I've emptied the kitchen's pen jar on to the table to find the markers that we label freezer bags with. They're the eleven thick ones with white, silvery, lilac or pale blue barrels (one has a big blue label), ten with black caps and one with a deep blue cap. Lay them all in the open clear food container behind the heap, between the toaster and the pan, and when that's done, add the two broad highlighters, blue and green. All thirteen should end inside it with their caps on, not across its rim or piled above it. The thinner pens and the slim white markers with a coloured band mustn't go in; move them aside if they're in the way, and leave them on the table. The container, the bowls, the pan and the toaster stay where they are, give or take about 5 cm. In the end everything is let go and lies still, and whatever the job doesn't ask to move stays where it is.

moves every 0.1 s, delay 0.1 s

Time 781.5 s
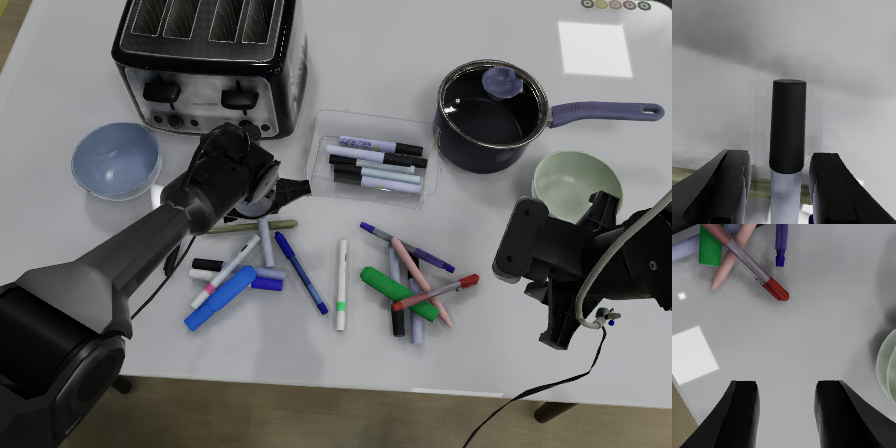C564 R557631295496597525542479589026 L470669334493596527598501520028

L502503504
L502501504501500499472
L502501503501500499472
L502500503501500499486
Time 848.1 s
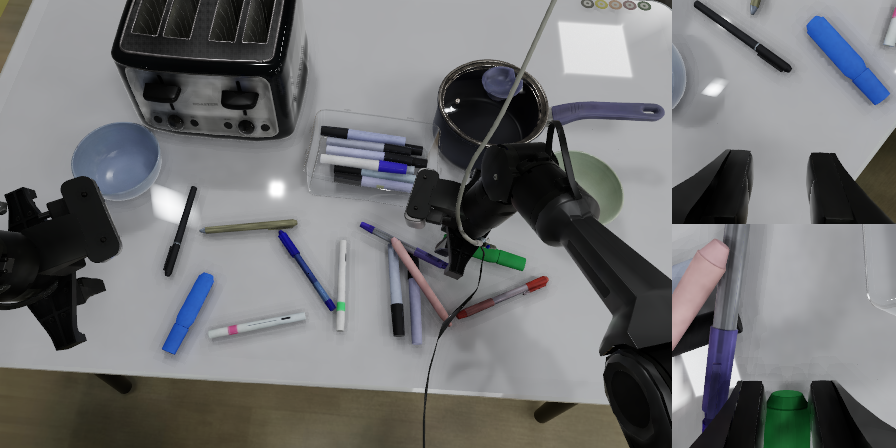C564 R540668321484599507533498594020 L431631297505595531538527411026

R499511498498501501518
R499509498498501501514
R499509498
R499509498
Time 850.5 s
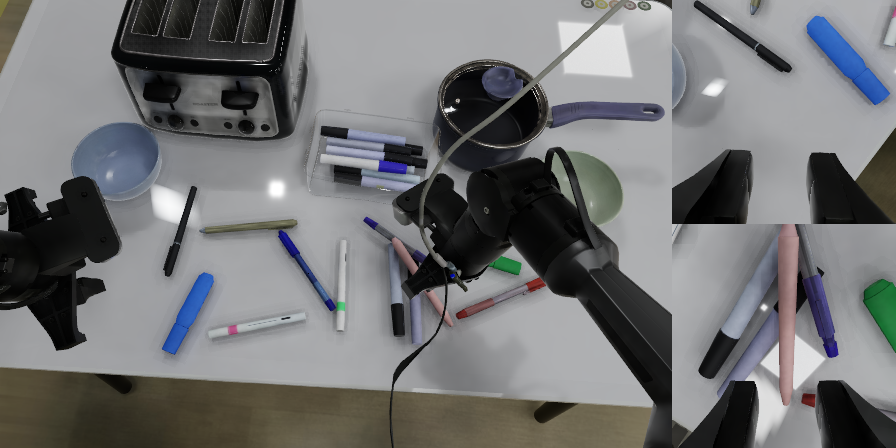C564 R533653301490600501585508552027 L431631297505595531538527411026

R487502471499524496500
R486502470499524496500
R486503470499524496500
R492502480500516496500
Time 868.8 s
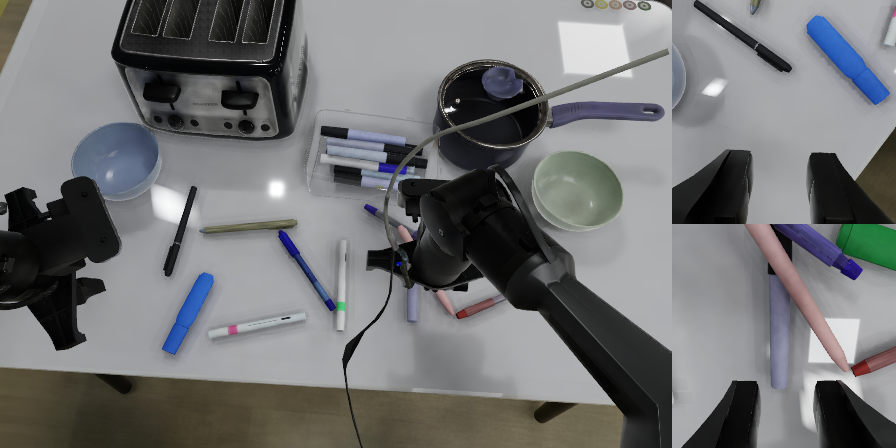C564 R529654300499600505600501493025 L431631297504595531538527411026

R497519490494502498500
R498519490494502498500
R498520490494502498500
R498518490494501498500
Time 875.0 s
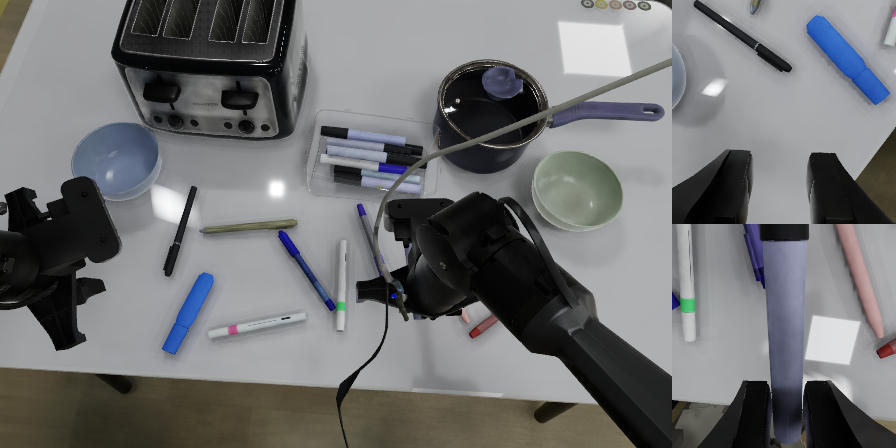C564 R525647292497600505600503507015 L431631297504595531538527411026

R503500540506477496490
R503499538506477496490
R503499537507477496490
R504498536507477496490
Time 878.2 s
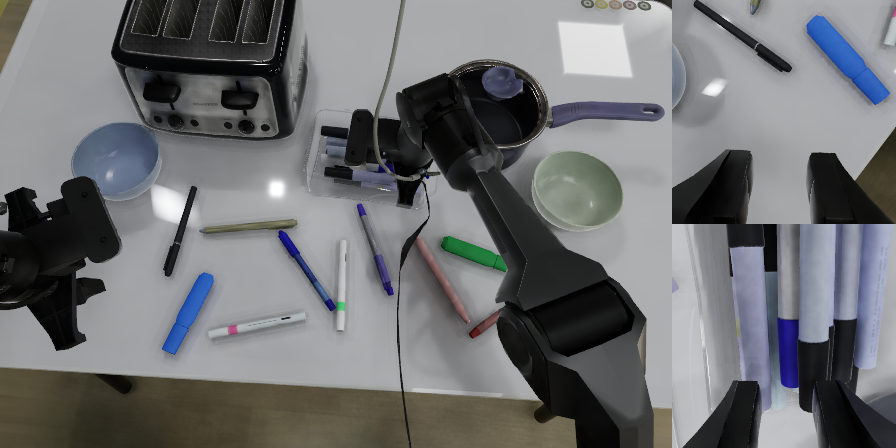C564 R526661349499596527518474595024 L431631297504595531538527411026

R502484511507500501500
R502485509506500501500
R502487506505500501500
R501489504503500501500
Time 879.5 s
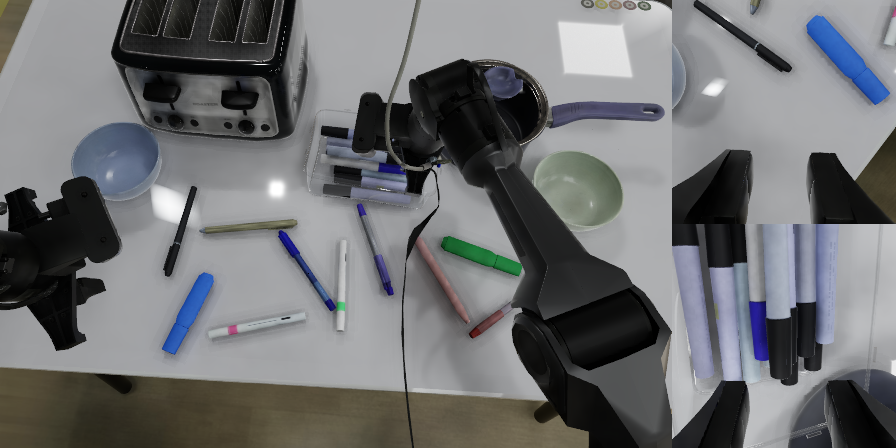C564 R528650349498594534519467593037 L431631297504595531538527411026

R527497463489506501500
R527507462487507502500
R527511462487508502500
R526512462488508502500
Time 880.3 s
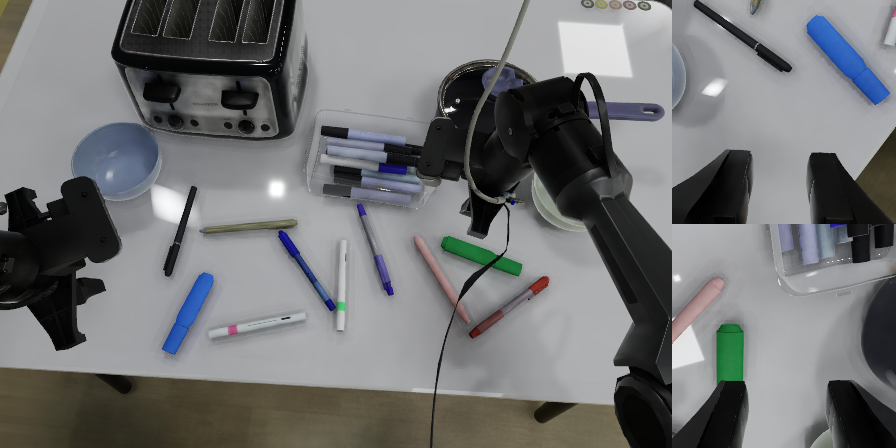C564 R547645327500598518532483593037 L431631297504595531538527411026

R510523479489505501500
R508527480489504501500
R508529479488504501500
R507528481489504501500
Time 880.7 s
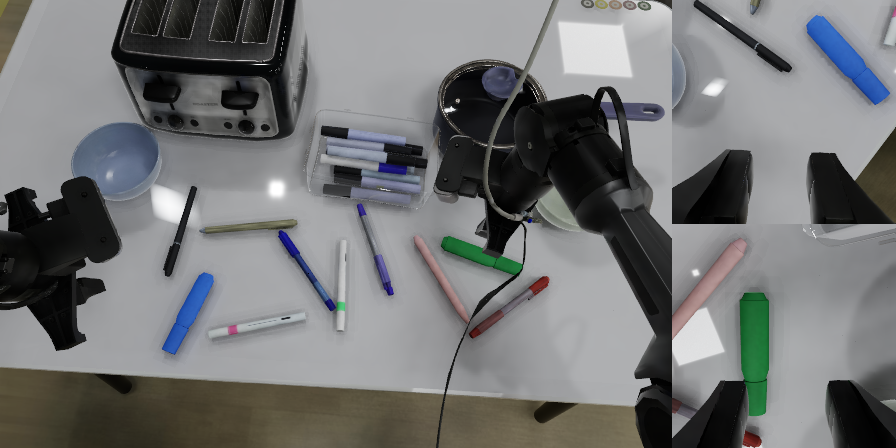C564 R552649321500599511536490593037 L431631297504595531538527411026

R505524485490504501500
R502520488492503501500
R500520490493502501500
R499522490493502501500
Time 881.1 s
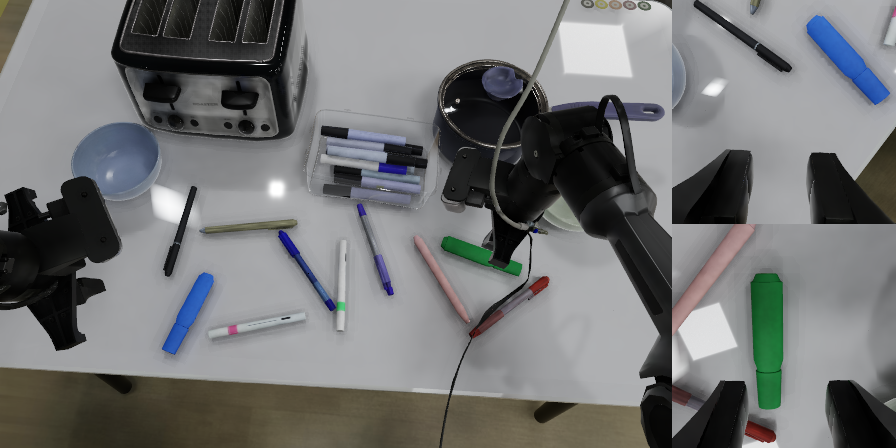C564 R554652319501600507539493592037 L431631297504595531538527411026

R499523490493502501500
R499523491493502501500
R499524491493502501500
R498523491493502501500
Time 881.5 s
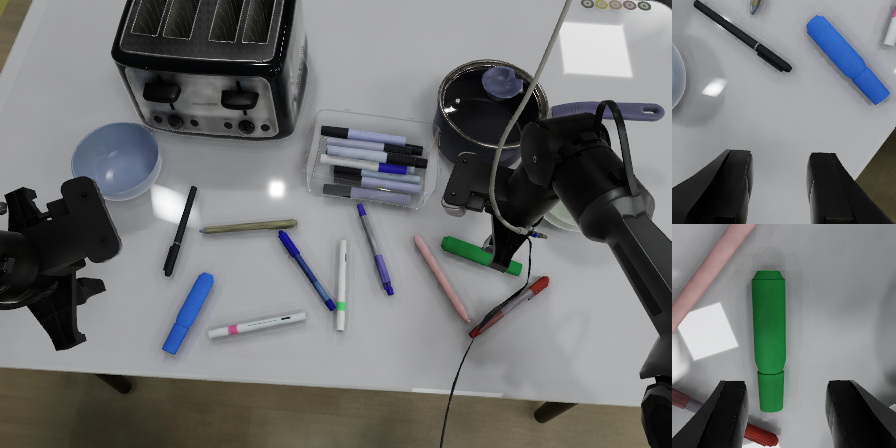C564 R554654318501600507539494592037 L431631297504595531538527411026

R498522490493502501500
R498520491492502501500
R498519491492502501500
R498518491493502501500
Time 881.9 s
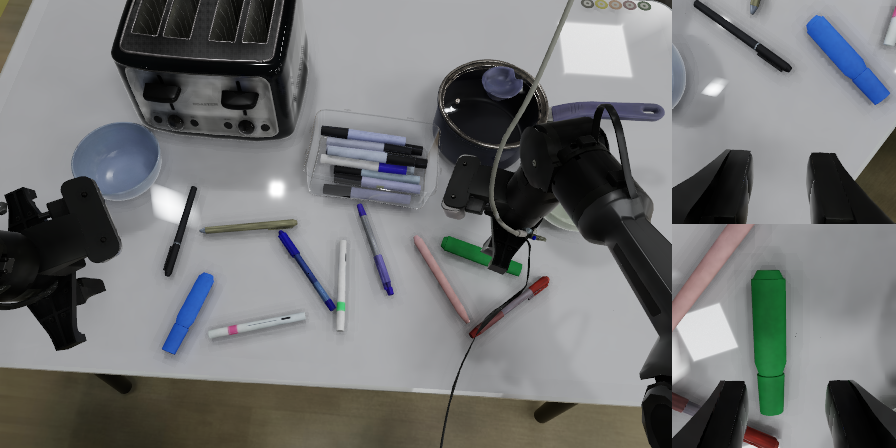C564 R555655318500600507539494592037 L431631297504595531538527411026

R498518491493502500500
R498515492494501500500
R498510494495501500500
R499505495
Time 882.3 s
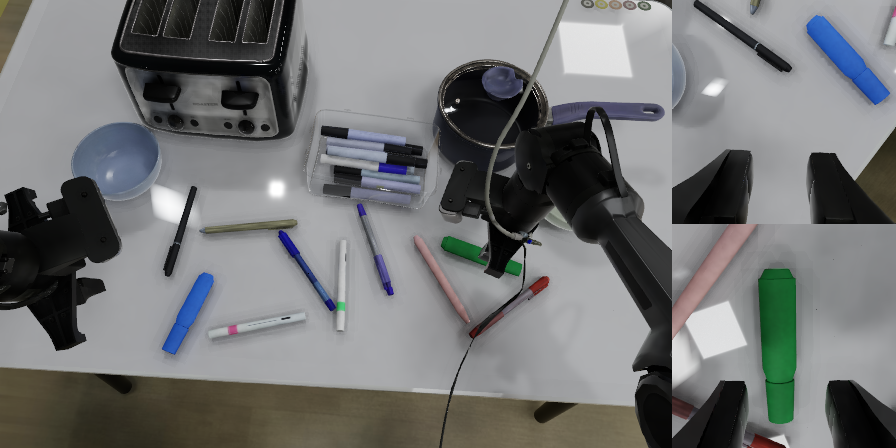C564 R554659317500600503541498591037 L431631297504595531538527411026

R499502497
R499500498
R500500498
hold
hold
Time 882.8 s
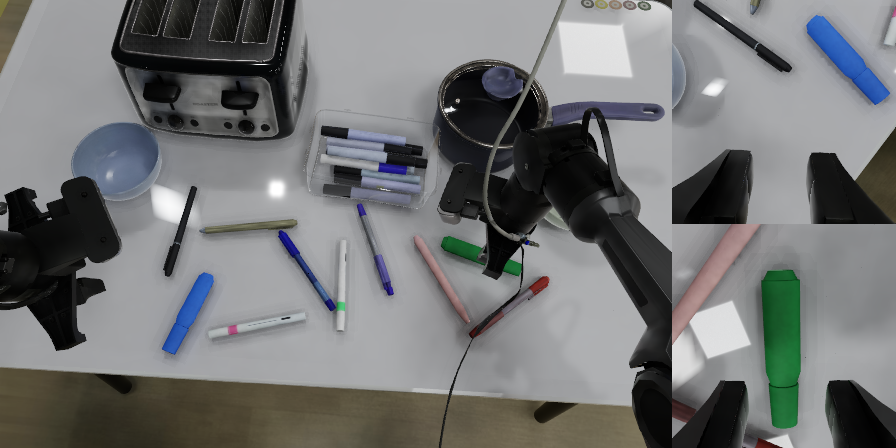C564 R554660317500600502541499591037 L431631297504595531538527411026

hold
hold
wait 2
R500515500
R500530500
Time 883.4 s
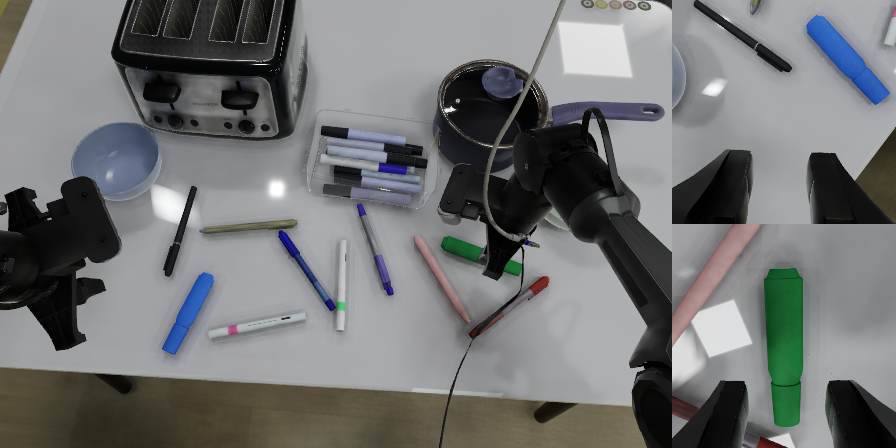C564 R554660316500600500541500591037 L431631297504595531538527411026

R500531501
R499528504
R499524506503499501500
R499518506503499501500
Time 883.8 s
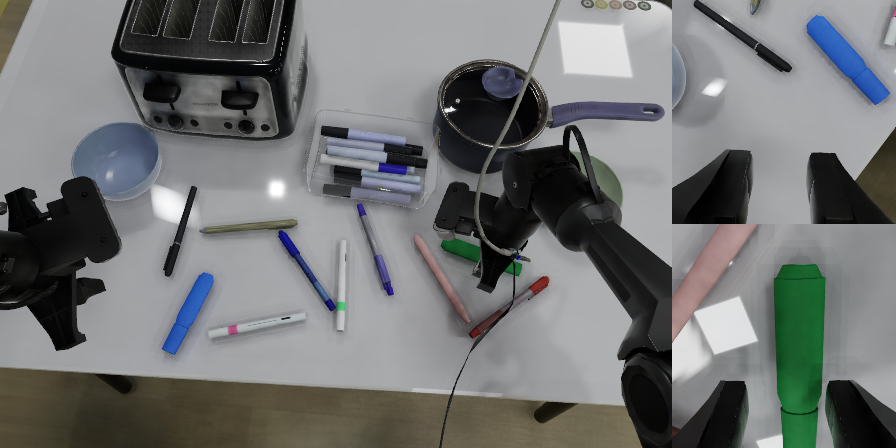C564 R554670314500600498541502591037 L431631297504595531538527411026

R499512505
R499506505
R499504504
R499504504502500500462
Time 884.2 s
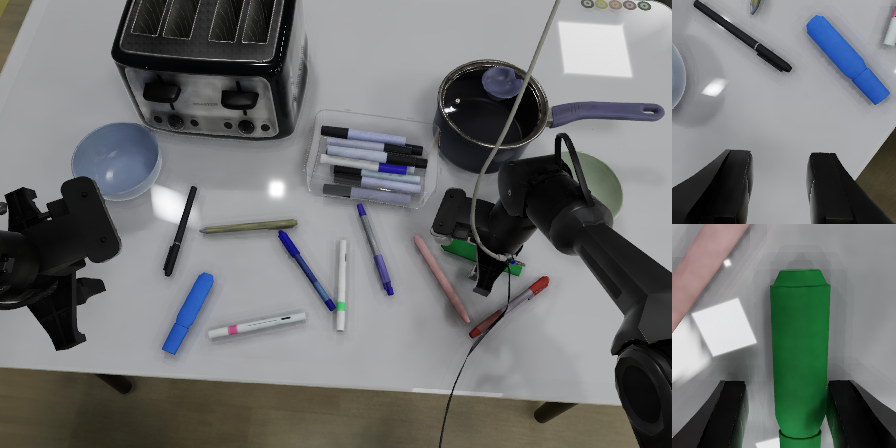C564 R554673315500600499541501591037 L431631297504595531538527411026

R499504504502500500462
R500504502501500500478
R500504502501500500480
R500503501501499500480
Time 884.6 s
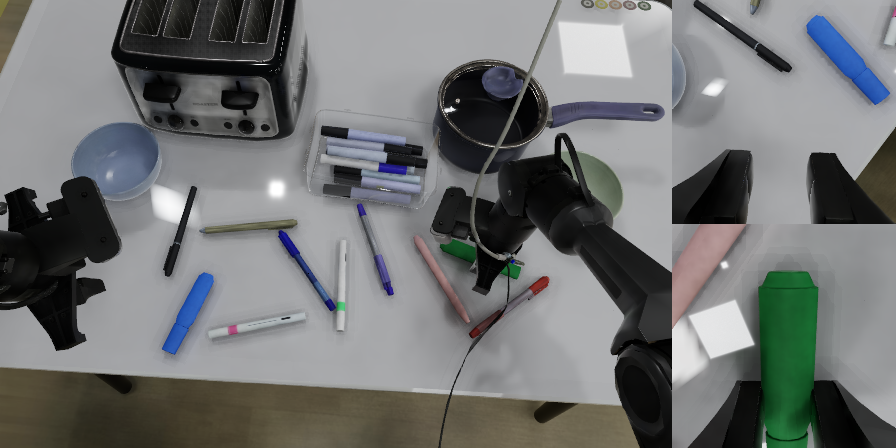C564 R554673315500600500541500591021 L431631297504595531538527411026

R500503501501500500480
R500489501
R501475501
R501457501504500501490
R500441502508500501490
R500432502511499502490
R500431502511499502490
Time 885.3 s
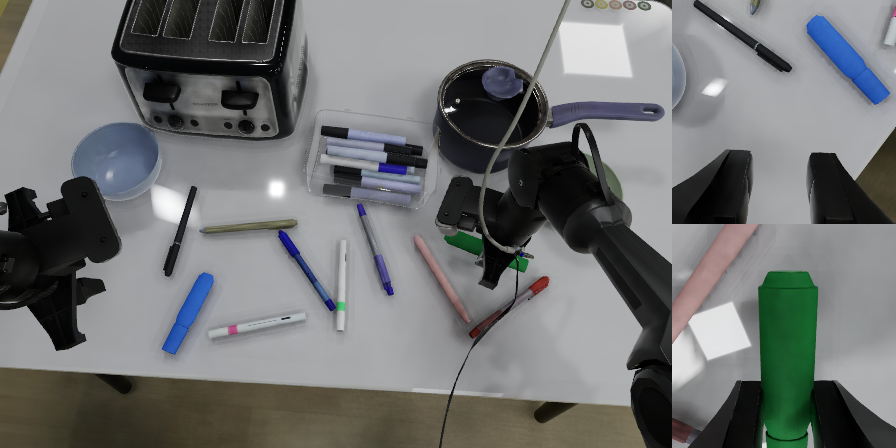C564 R554663315499600503541497591021 L431631297504595531538527411026

R500452502508499501490
R500472502505499500490
R500486502
R500490502
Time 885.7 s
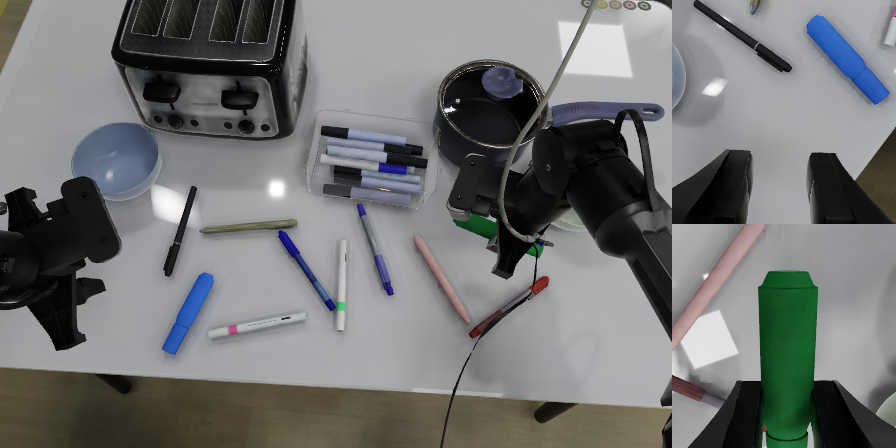C564 R554651316499600509542492591021 L431631297504595531538527411026

R500490503
R500490503
R500491503
R500493502
R500497501
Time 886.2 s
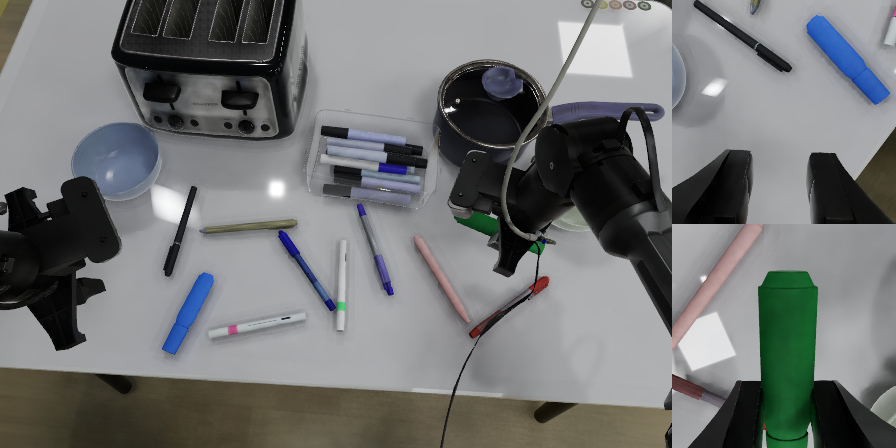C564 R554649316498599511542491590021 L431631297504595531538527411026

hold
hold
hold
R489499511502499500490
R478497521505498499490
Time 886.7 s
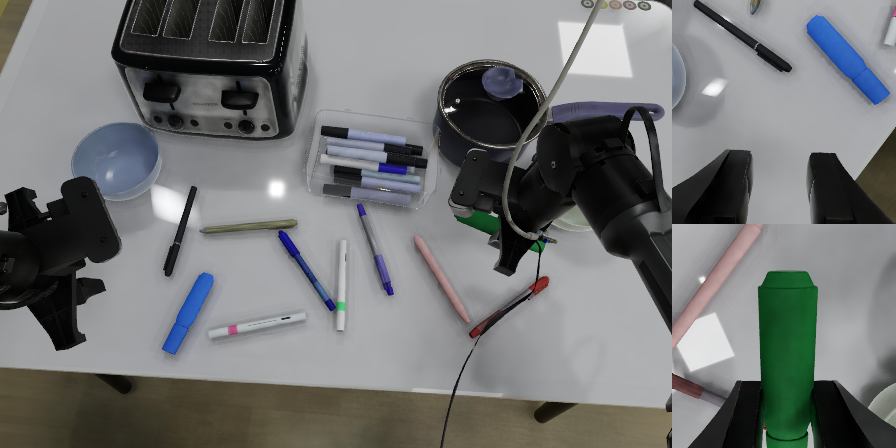C564 R554648316498599512541490591021 L431631297504595531538527411026

R472498526506497498490
R470501528506497497490
R470502529507497497490
R471501529508497497490
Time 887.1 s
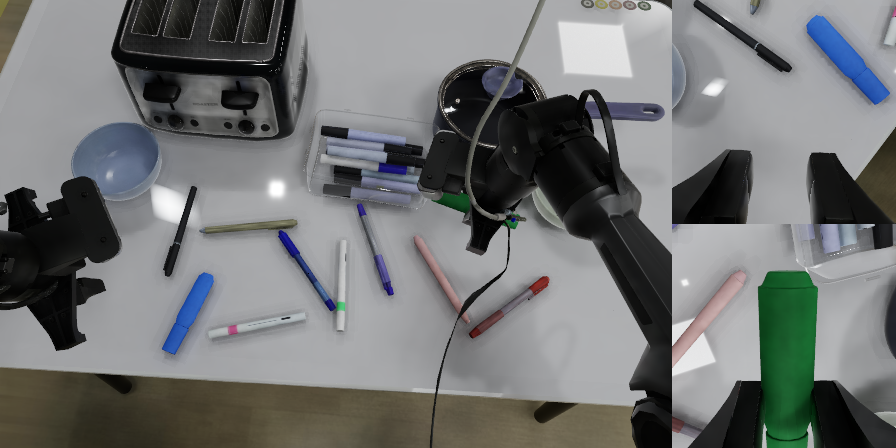C564 R545646325500598518536483592021 L431631297504595531538527411026

R471499530509496497490
R471498532511496496490
R471496532511496496490
R471495533512496496490
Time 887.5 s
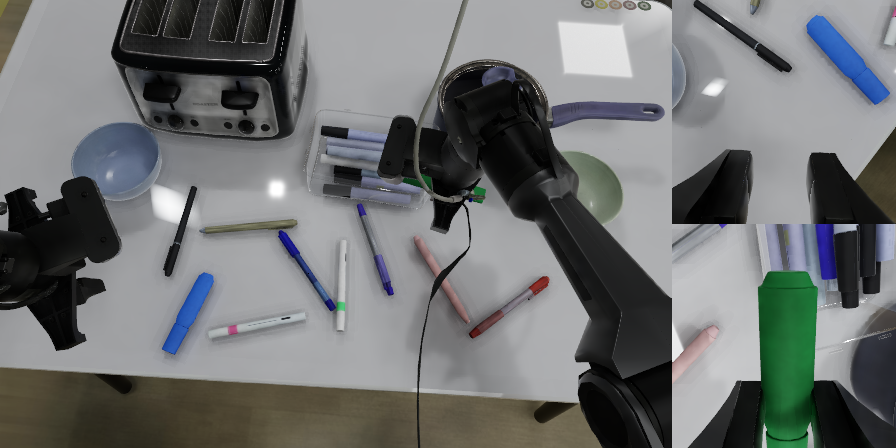C564 R535646333503597526529475592021 L431631297504595531538527411026

R470493535512496497490
R471492533512497497490
R472495533512497496490
R474497532512497496490
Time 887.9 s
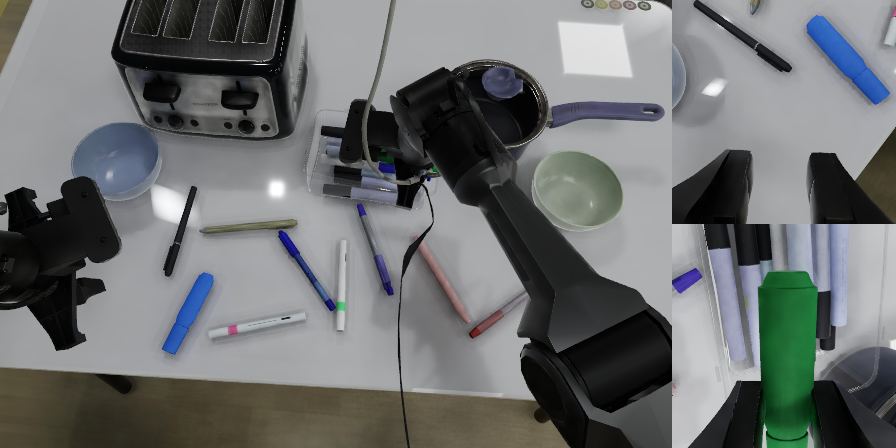C564 R524646344504593535522464591021 L431631297504595531538527411026

R477497530512498497490
R486495522509499498490
R494498517507500499490
R499501514506500500490
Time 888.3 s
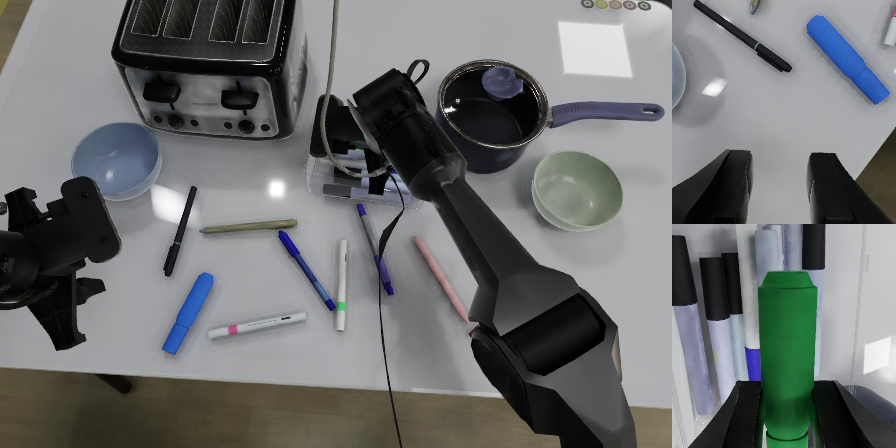C564 R517650351506591542517458589021 L431631297504595531538527411026

R500503514506500500490
R499501515506500500490
R499500515506500500490
R499497514507500500490
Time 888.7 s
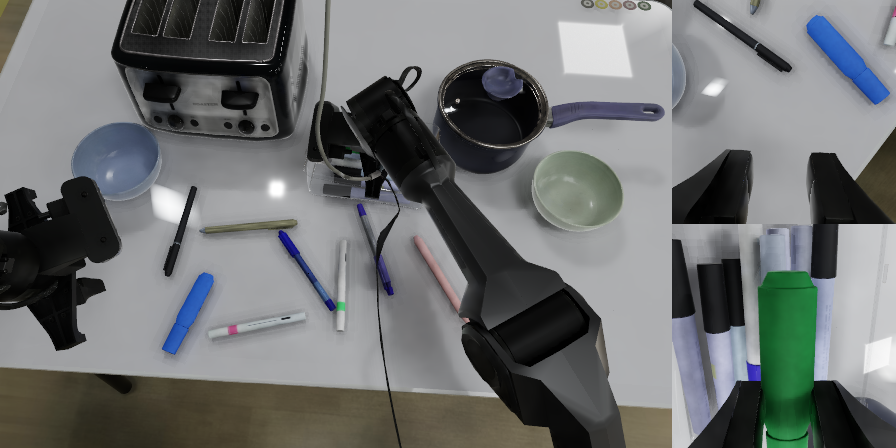C564 R516655353507591541516459590021 L431631297504595531538527411026

R500494514507500501490
R499492514508500501490
R499493514507500501490
R499492514507501501490
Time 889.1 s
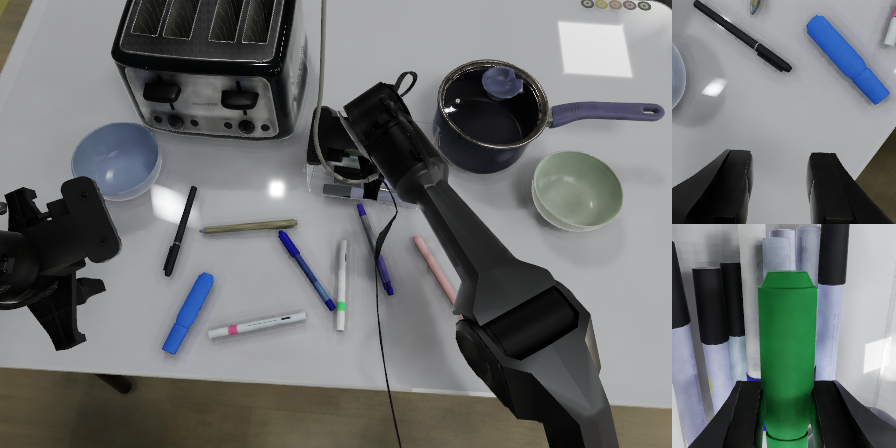C564 R516658354508591541516458590021 L431631297504595531538527411026

R500489512507501501515
R501486511507500501515
R501484510507500501512
R500484510507500501500
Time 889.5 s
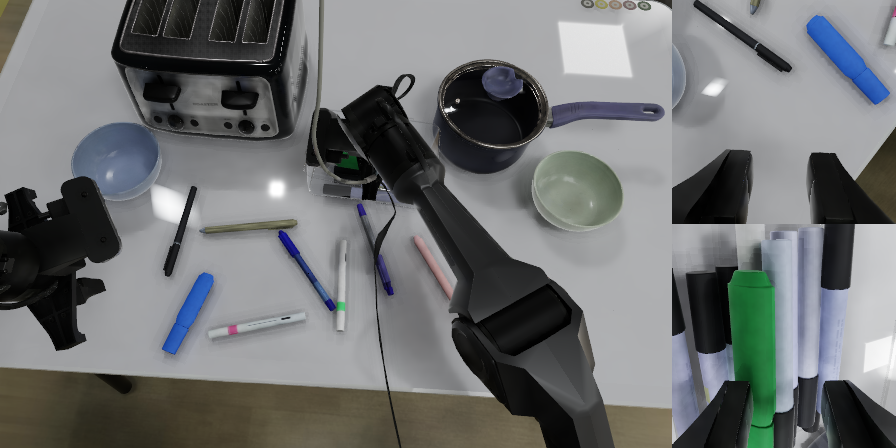C564 R516660355508591541516458590034 L431631297504595531538527411026

R500484510507500501500
R501484510507500501500
R500485508506500502500
R500487506504500502500
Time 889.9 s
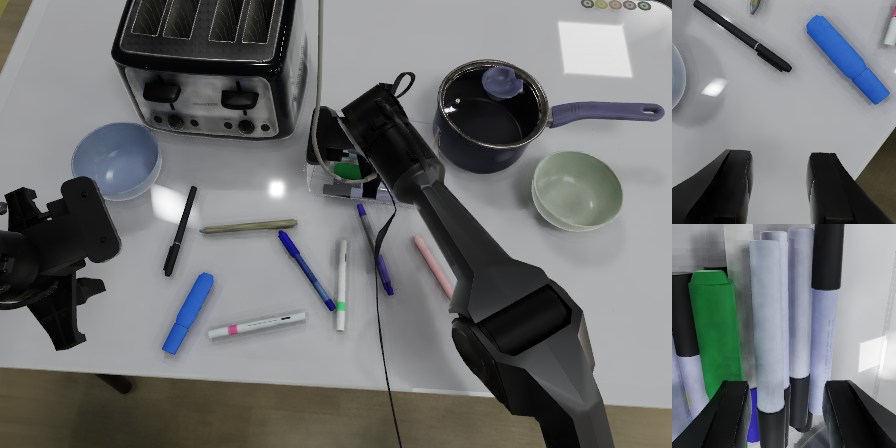C564 R516659356508590543515456588034 L431631297504595531538527411026

R501491503503501501500
R502496501
R501498501
hold
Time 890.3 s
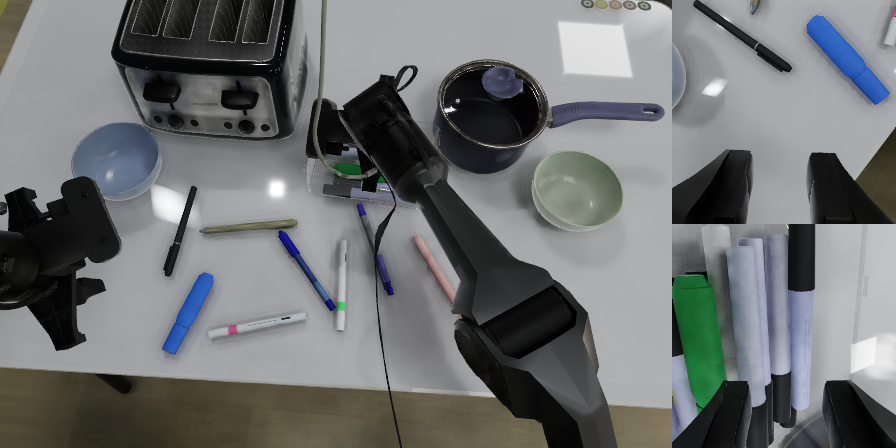C564 R516656357508588547516453587034 L431631297504595531538527411026

R501502499
R501502499
R500502499
hold
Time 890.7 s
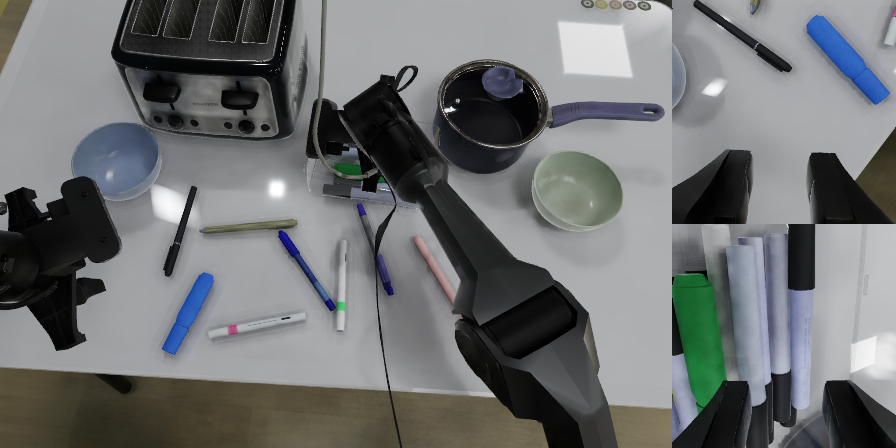C564 R516656357508588546516453587034 L431631297504595531538527411026

hold
hold
R504488492499500501500 L505506500498495498512
R508476484 L510513500496491497512
R510466479498501502500 L514519501494487496506
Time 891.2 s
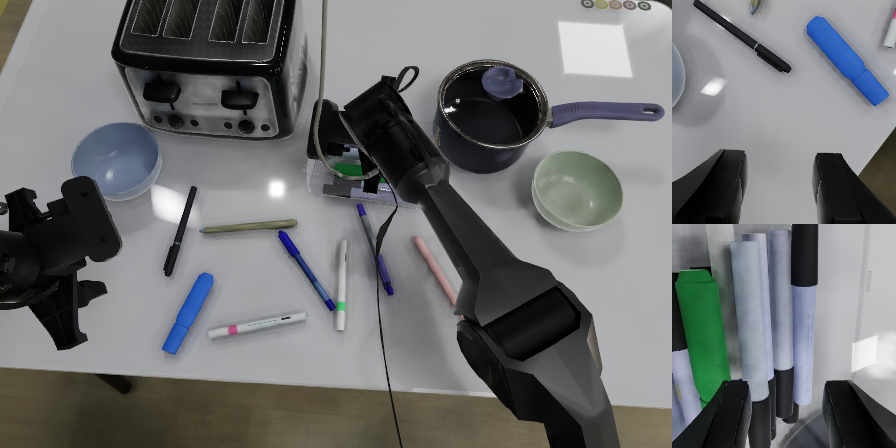C564 R516654356508588546516453587034 L432632297505595530540526412034

R507474485 L510515501496490497500
R512483479496502502500 L508513502497490498500
R519490471494503502500 L508512501496489498500
R523490466493503503500 L510514501495487497500
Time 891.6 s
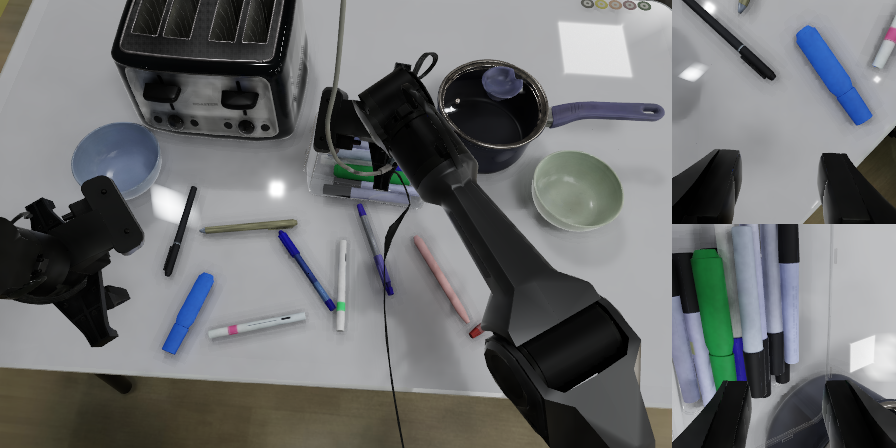C564 R519644350507588546518453587034 L435636297504597525551519416037

R517491476496503503500 L508511501496490498500
R516490477496503504500 L507511501496490498500
R517492474495503504500 L508511501496489499500
R520491469494504505500 L509512501495487498500
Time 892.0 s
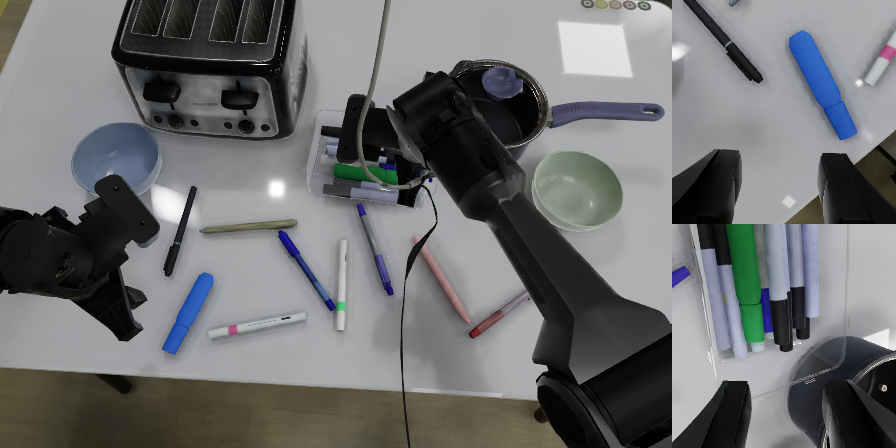C564 R526638341506590543522457587034 L438640296504598520562513422037

R514495477495503504500 L506508501497490499500
R515498476494503504500 L506507501497490499500
R517500471492503504500 L508507501497489499500
R521500466491504504500 L509509501496487499500
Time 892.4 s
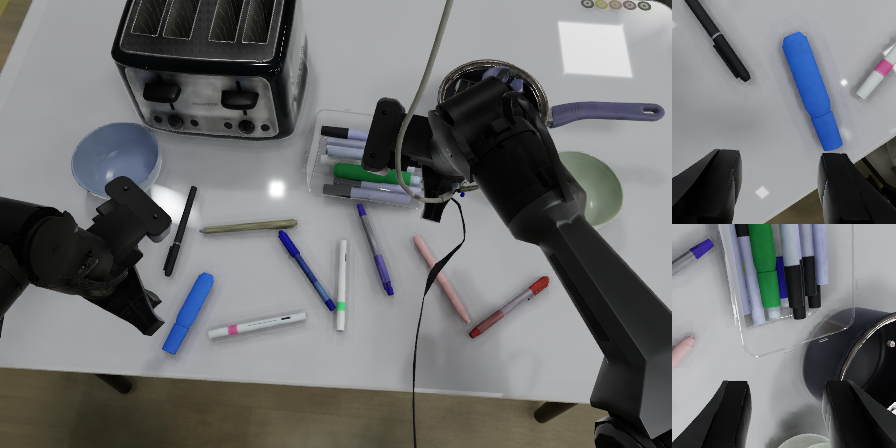C564 R532632332504591541528459587034 L440644296503599515571508430037

R516503474492503503500 L506506501497490499500
R516508472491502502500 L506507501497490500500
R518512468490502502500 L507508501496489500500
R522513463489503503500 L509510500495486499500
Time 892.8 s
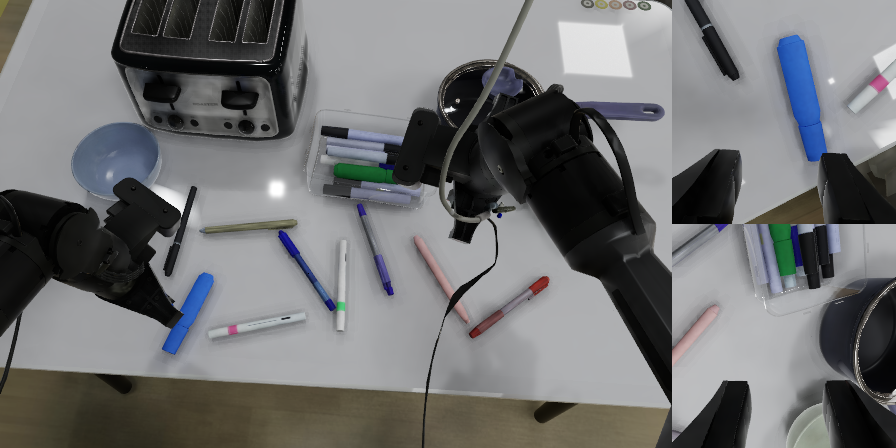C564 R539628323502592539533463587034 L443648296503599510580504440037

R516513472490502503500 L506507500497490500500
R515515471490502503500 L506508500497490500500
R517517468490502503500 L508511500496489500500
R519519465489502503500 L509513499495487500500
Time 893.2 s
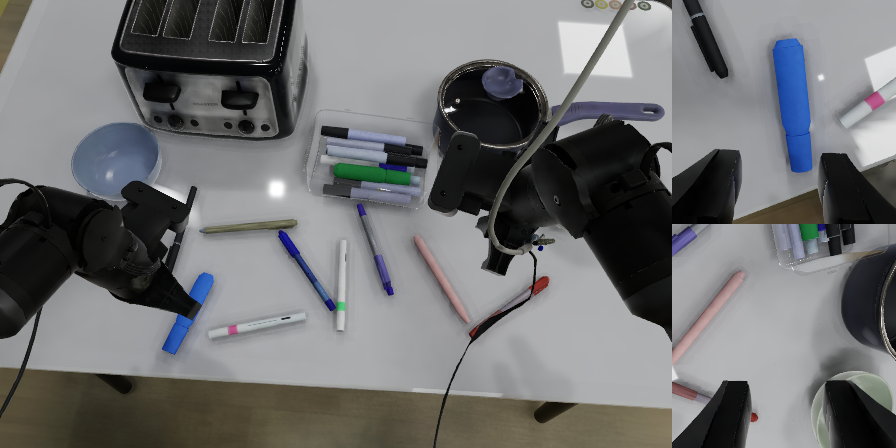C564 R546626313500593536537467587034 L445652296502600506587502450037

R514517473490502502500 L507510499496490500500
R510518477491501502500 L505507499498493500500
R508518479490501502500 L503505499499496500500
R508519480490501502500 L503505498499497500500
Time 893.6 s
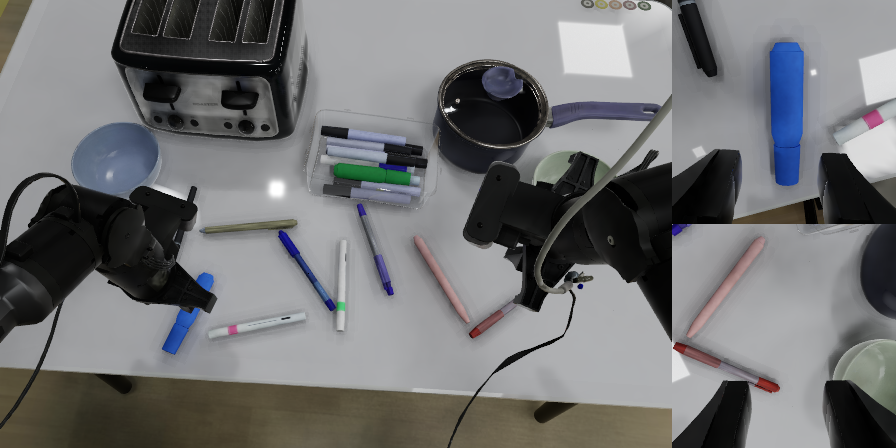C564 R553626304500594534540469586034 L447656297501600503592500460037

R506518483490500502500 L502505497
R504519485490500502500 L502504496498498500500
R501519487490500502500 L501504494
R500519489490500502500 L501503494
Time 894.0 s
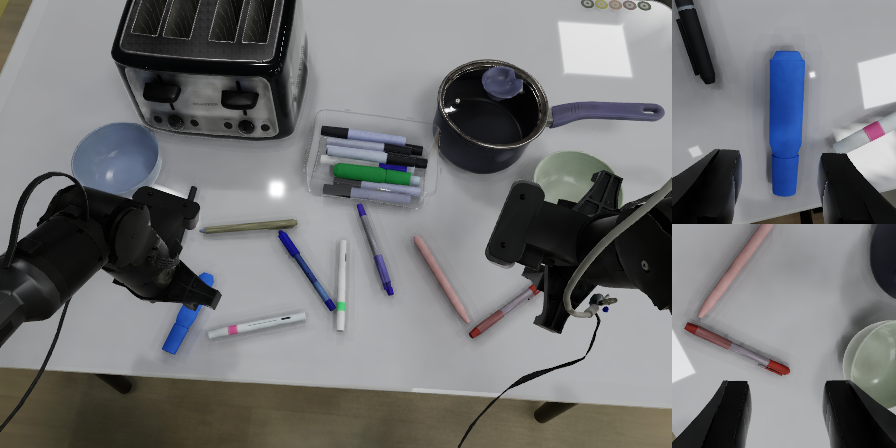C564 R556626299500594533541470586034 L447658297501600503593500462037

R500519490490500502500 L501503494
R500519490490500502500 L502503494498499500500
R499519490490500502500 L502503494
R498519492490499502500 L502502494
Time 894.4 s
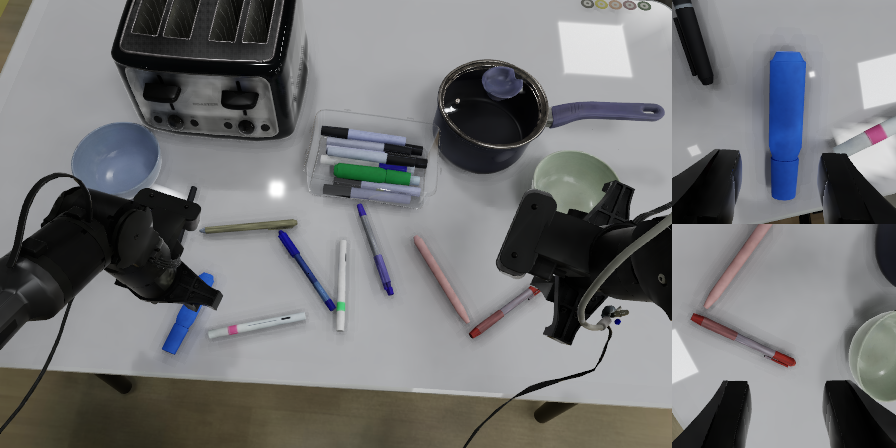C564 R558626296499594533542471586034 L447659297501600502593500463037

R496519495490499502500 L501500494
R495518496491499502500 L501500494
R494519497491499502500 L501499494
R494519497491499502500 L501499494
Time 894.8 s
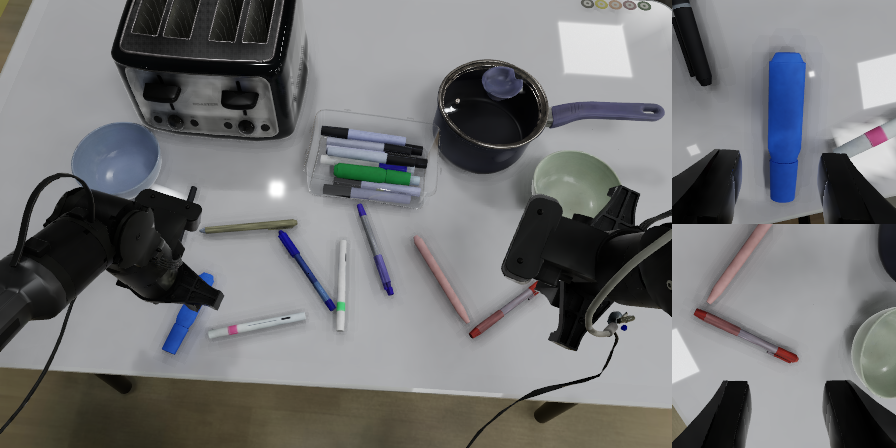C564 R559626295499595533542471586034 L448659297501600502593500463037

R494519498491499502500 L501499495
R495517499491500501500 L500499496
R497513499493500501500 L500499497
R498507499496500500500 L500498498
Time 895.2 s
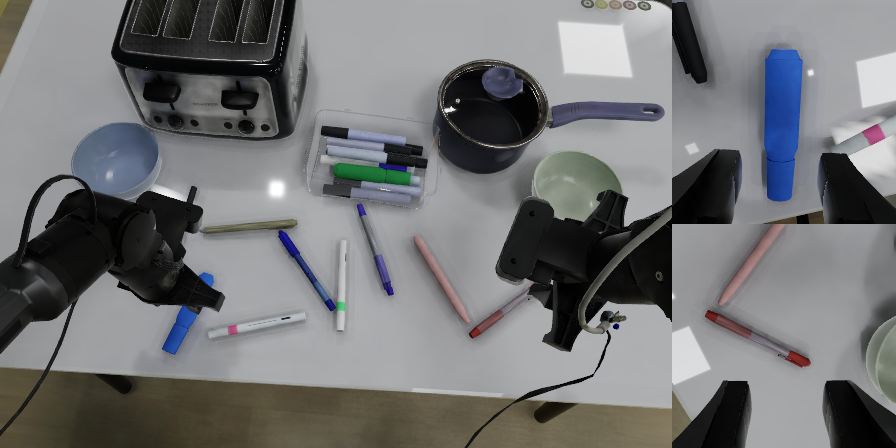C564 R558629295498596527542477588034 L448660297501600502593500463037

R499502500 L500498499
L500498499
hold
hold
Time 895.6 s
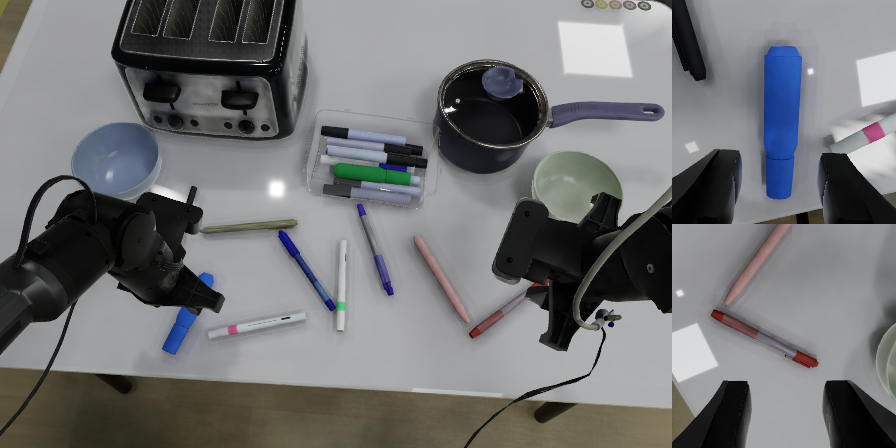C564 R557631295497597525542479588034 L448660296501600501593500463037

hold
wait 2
L501515501
L501530502
L502539503
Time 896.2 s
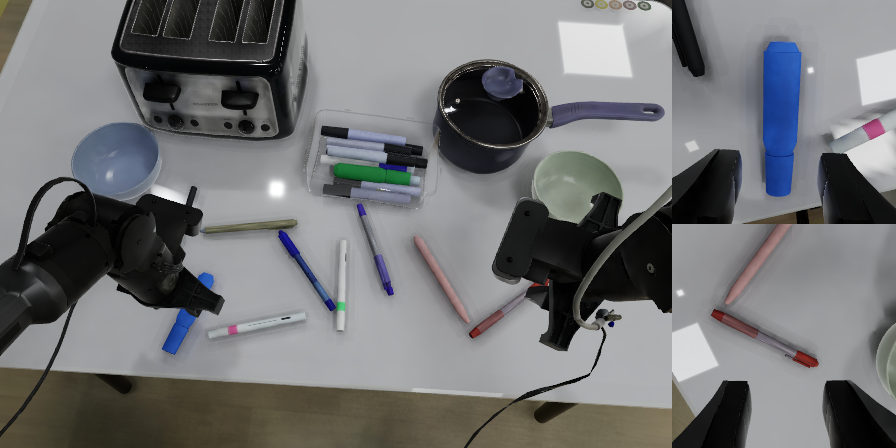C564 R557631295497597525542479588034 L448661296501600501593500463037

L502539505
L502534504
L501524504
L501517503
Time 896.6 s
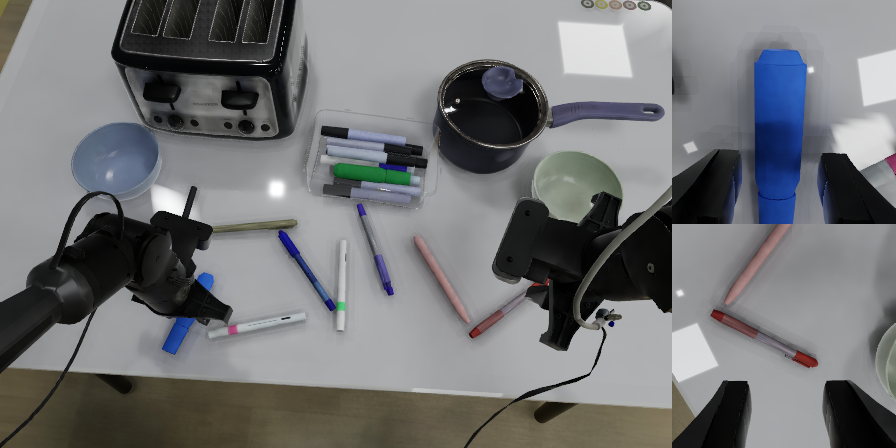C564 R557631295497597525542479588034 L448672296500600500593500463037

L500511502
L500508502
L500506501499500500463
L500506501499500500463
